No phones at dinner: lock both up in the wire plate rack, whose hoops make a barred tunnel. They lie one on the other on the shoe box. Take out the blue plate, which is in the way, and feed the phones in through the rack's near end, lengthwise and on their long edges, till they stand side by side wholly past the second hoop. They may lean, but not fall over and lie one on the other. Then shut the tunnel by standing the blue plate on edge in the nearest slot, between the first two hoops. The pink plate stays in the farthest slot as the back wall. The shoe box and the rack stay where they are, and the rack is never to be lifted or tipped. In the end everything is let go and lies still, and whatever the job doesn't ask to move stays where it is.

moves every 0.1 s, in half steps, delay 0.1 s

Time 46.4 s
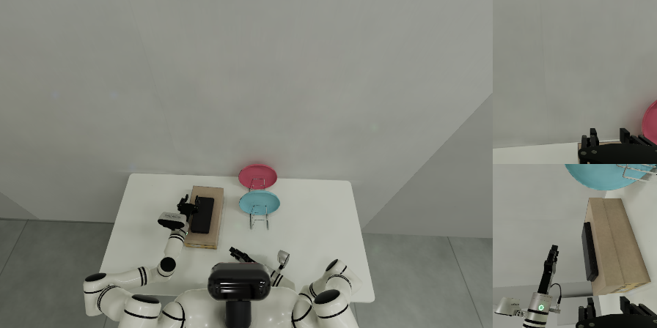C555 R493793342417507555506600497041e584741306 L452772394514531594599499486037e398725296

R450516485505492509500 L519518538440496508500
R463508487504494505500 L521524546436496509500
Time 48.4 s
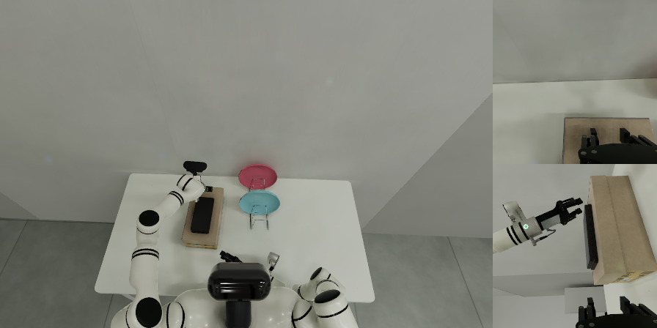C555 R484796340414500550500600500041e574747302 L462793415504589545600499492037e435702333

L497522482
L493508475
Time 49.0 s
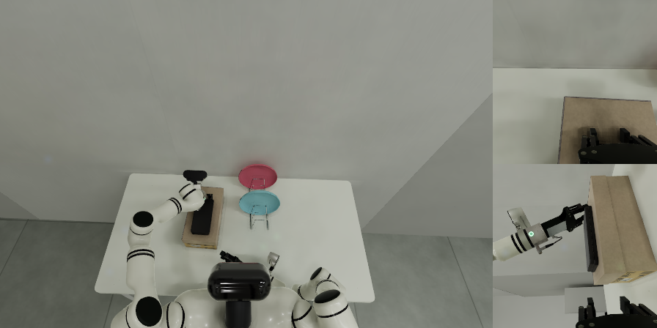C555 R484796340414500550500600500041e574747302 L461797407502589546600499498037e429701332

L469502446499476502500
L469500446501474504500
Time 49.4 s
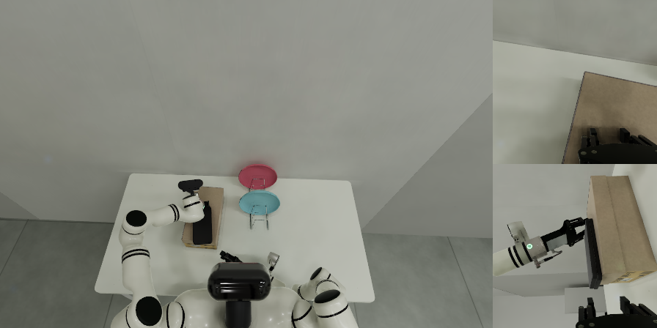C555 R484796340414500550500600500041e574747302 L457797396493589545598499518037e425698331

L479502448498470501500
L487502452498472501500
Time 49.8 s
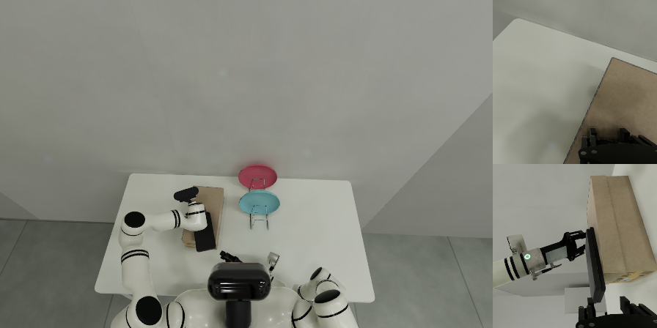C555 R484796340414500550500600500041e574747302 L453797386483589542592499539037e425699331

L496490478500488500500
L500466494501498502500
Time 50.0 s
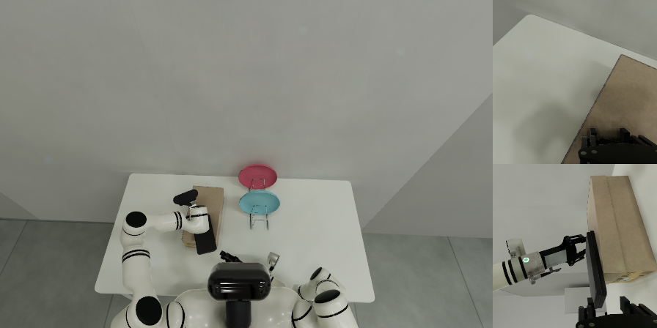C555 R484796340414500550500600500041e574747302 L452797383480589541590500544037e425699331

L502444506
L524440518505518511500
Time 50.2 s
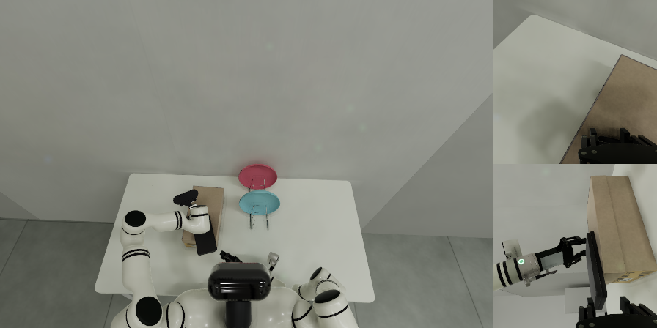C555 R484796340414500550500600500041e574747302 L453793382479589540590500544037e426697331

L543450521510534520500
L574468519512550528500
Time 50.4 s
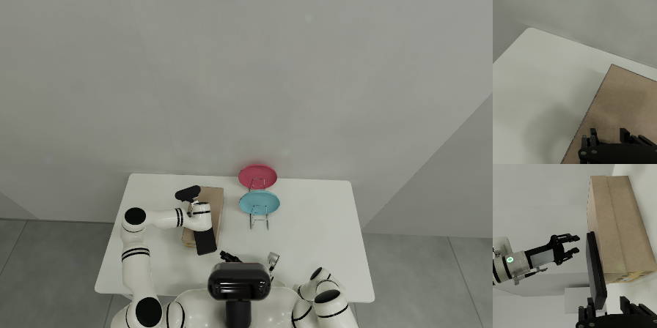C555 R484796340414500550500600500041e574747302 L455787384478587544593504537037e428694332

L586480518513556532500
L596484517515560533500
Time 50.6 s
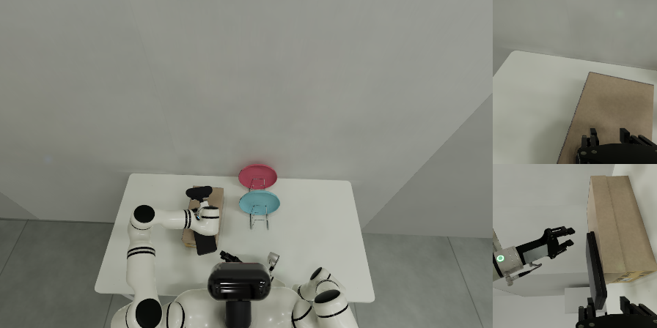C555 R484796340414500550500600500041e574747302 L463784387478583552597513520037e435693334

L594484518515560533500e569512502
L594484518513560534500e562510500
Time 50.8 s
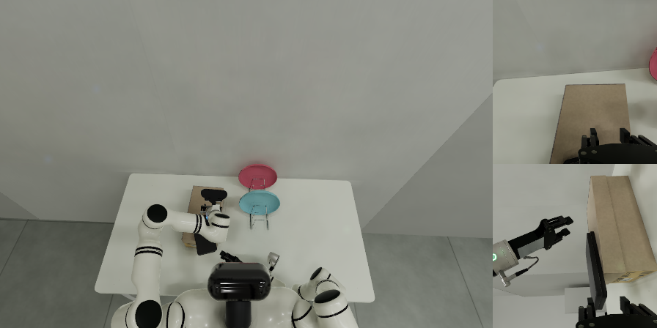C555 R484796340414500550500600500041e574747302 L472782389481577561597525499037e442693334

L592484518515558533500
L595484520515560533500
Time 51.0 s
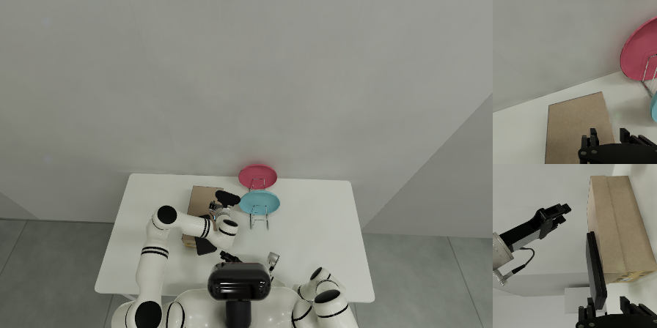C555 R484796340414500550500600500041e574747302 L482780391485572568591537481037e449694334

L596486517513560532500
L594484518515560531500
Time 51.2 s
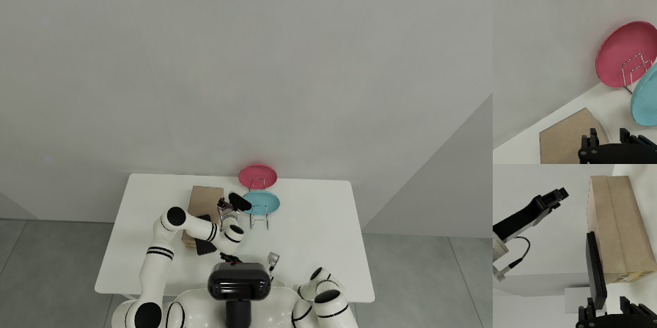C555 R484796340414500550500600500041e574747302 L491779393492567574579549464037e454694334

L594484518515560531500
L590486517513556532500
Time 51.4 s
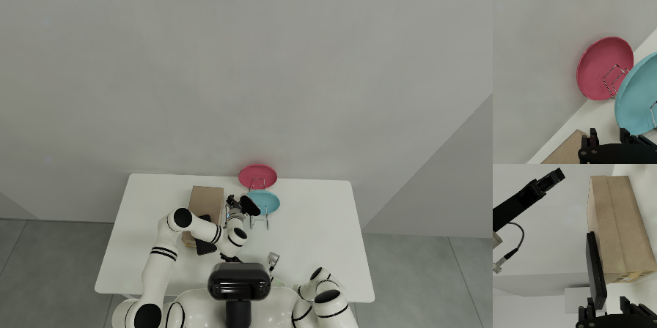C555 R484796340414500550500600500041e574747302 L501777395501563578563560451037e459693333

L588484518514554529500
L565490511510540520500
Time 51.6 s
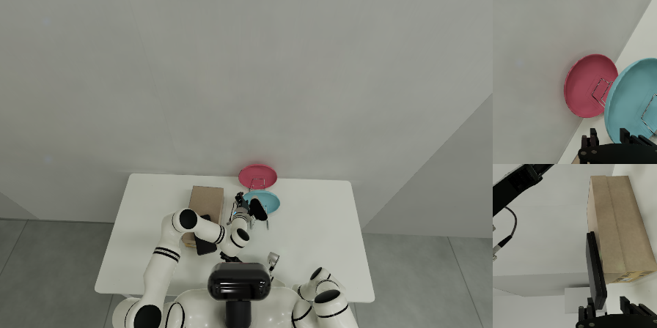C555 R484796340414500550500600500041e574747302 L510776396510559580545569443037e462691332

L541494507506526513500
L518496504504512507500
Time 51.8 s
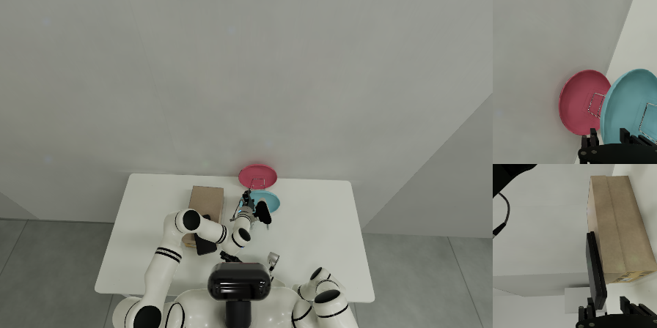C555 R484796340414500550500600500041e574747302 L516775397517558580532573440037e464690332

L506498500
hold
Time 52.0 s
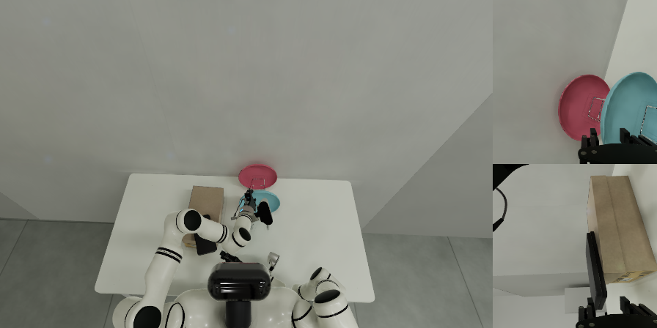C555 R484796340414500550500600500041e574747302 L517774398518557580529574440037e464690331

hold
hold
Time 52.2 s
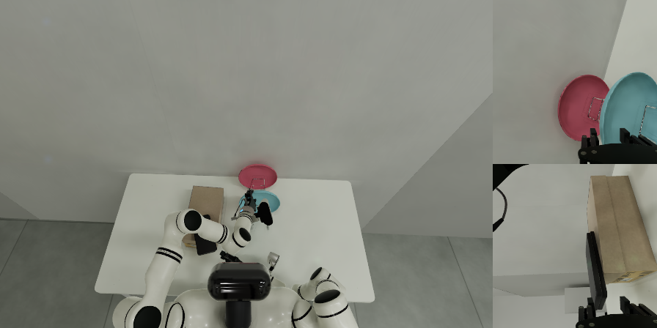C555 R484796340414500550500600500041e574747302 L518775398518557580529575440037e464690331

R492500502500504500500 L500506508
R483500505500508500500 L502510516
R466500511498512501500 L507522525
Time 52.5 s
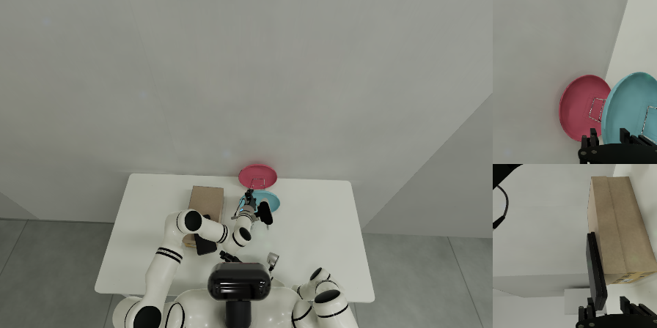C555 R483796340415500552501600501041e573747301 L518775399518557580529575440037e465691331

R453500519498512501500 L509530533
R449498524499508502500 L506530529
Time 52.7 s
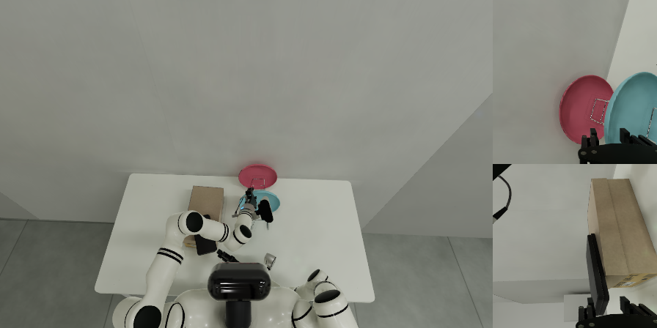C555 R480796342417500556501600501041e571748300 L519777402518557580529575441037e465693331

R450498528 L506526521
R457498526 L503518512
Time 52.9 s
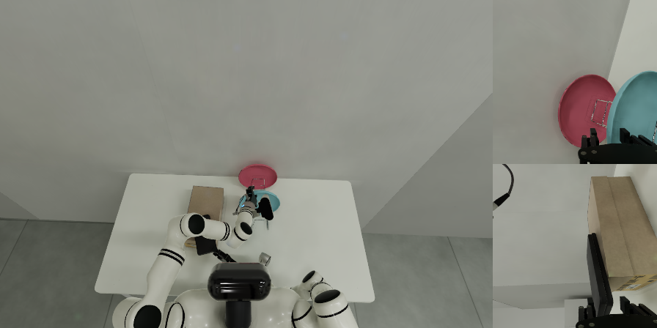C555 R475797345418500558500600500041e567749300 L519779405518557580529575441037e466696330

R464498520 L502512506
R479500514 L501506502498500499463
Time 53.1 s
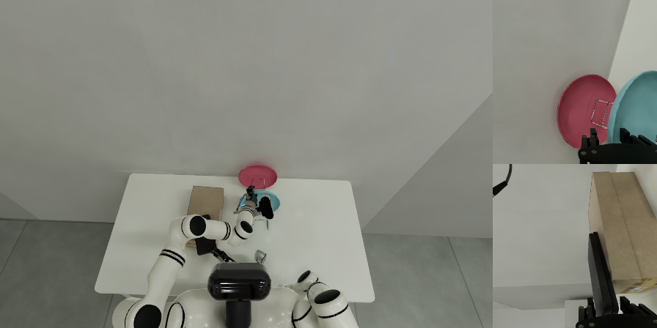C555 R471796347418500558500600500041e563749300 L520780407518557580529575440037e467697330

R488498508 L500504500498500499463
R495500504500500500460 L499502498498500501476
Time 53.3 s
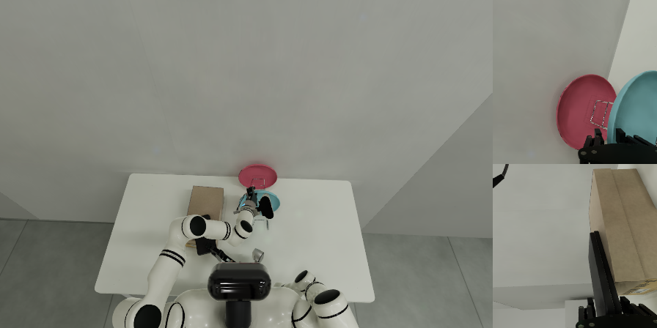C555 R469796348418500558500600500041e561749300 L520781407518557580529575440015e467697330

R497500503500500500460 L498502501498500501495
R499500502500500500472
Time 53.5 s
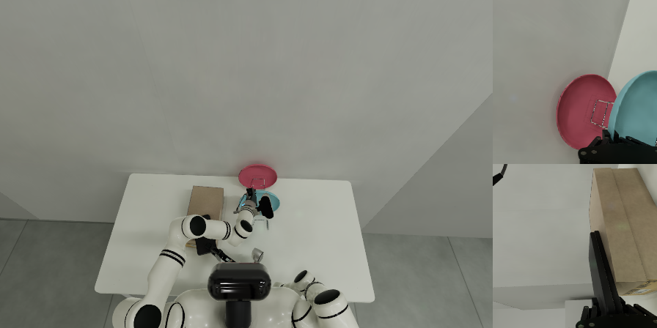C555 R469796349418500558500600500024e561749300 L520781407518557580528575440004e467697330

R500500500500500500481
R500500500500500500481
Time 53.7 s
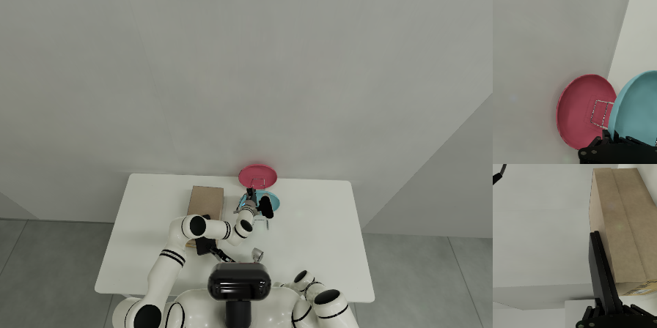C555 R469796349418500558500600500020e560749300 L520781407518557580528575440004e467697330

R500500500500500500481
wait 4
R502492499 L499498498502500499497
R506484500 L501494496
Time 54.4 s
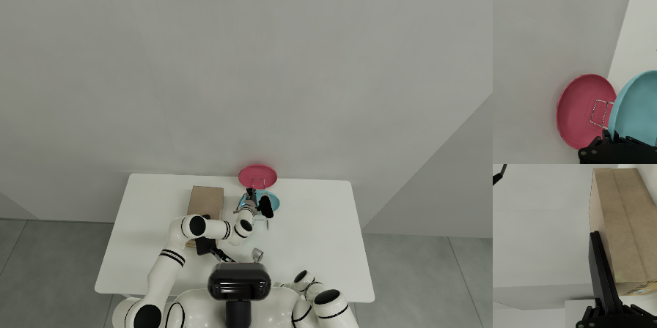C555 R468796348418500558500600500020e561749300 L519781407518557580529574440004e467697330

R519468501499500498490 L503486497508502500497
R530454504 L504480499513502501497
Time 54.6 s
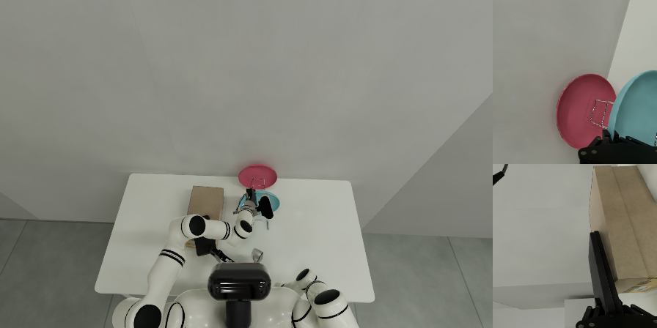C555 R469795347418501557501600499020e564748302 L520781406519557580529575440004e466697330

R552456500506500484490 L501470504511502503497
R570466499511500470490 L499464504509502502497
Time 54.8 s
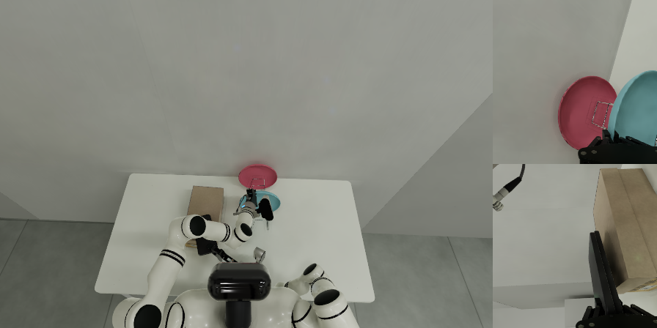C555 R471790346418503557504600500020e571745306 L520779405519555582528576442003e467697330

R594478495511502458490 L499452511508500500497
R611488495514502446490e617430510 L498446515506500500497
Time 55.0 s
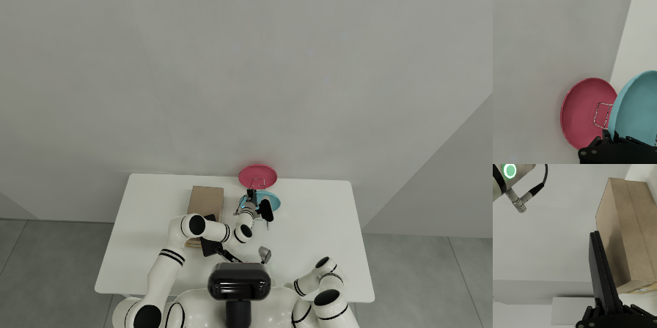C555 R478787345418511557517599505020e581740309 L520777405520553582528577443003e466695330

R616492491513502442490 L500442515
R618492493513504442490 L500438515
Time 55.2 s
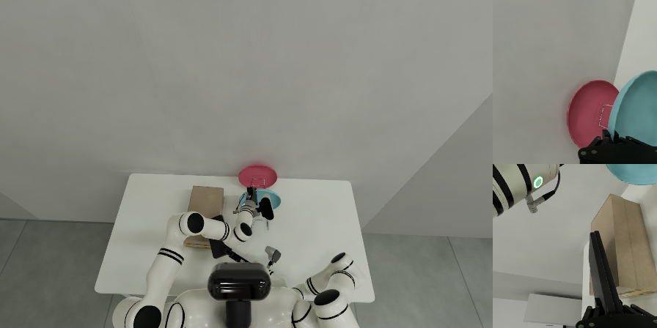C555 R488786343422524557536593511020e592733310 L520773406520553582527578443003e466692331

R611500490513504442490 L500436515
R607508489513504442490 L498432517
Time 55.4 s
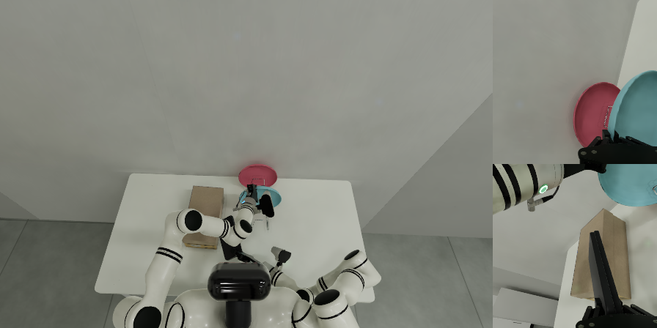C555 R500786341429537559556582516020e599726310 L520768406520553582527578443003e465688331

R597526492513502442490 L497430519
R590544494515502442490 L499428519
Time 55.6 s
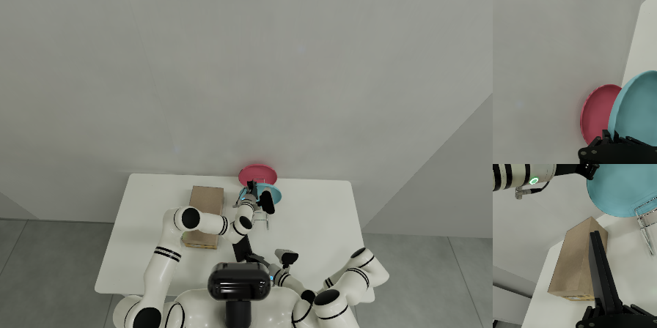C555 R510788339438549562572567519020e602723311 L520762407520553583527578443003e464684331

R584556496515502442490 L501428512
R574558490514502444490 L502426506
